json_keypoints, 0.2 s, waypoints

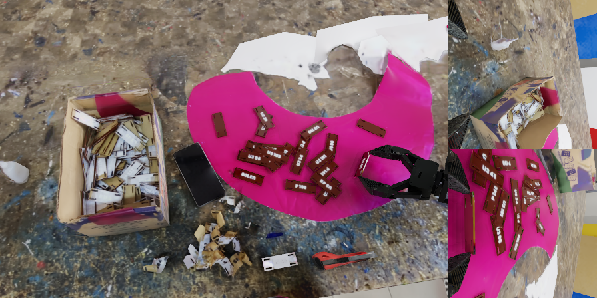R 414 -418 20, 56 71 -42, 79 -61 1, 79. L 264 449 241, 75 -29 -59, -35 -94 2, 95. Camera 153 -17 757, 43 -6 -90, -14 -99 0
{"right": {"points": [347.1, -503.6, 71.3, 375.2, -387.8, 20.1, 453.0, -448.2, 20.7]}, "left": {"points": [173.1, 483.9, 311.5, 243.7, 395.4, 241.7, 283.6, 502.9, 239.9]}}

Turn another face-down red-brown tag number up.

{"right": {"points": [346.5, -502.4, 68.1, 367.8, -381.6, 16.8, 458.3, -451.8, 16.8]}}
